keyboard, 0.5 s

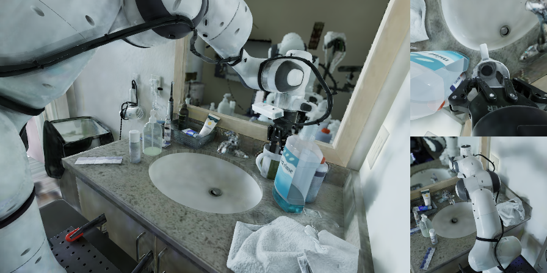R 295 310 643, 1 100 -8, -23 8 97, 49. Camera 403, 4 39 92, 99 -11 0

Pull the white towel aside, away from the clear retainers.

> a27 r59
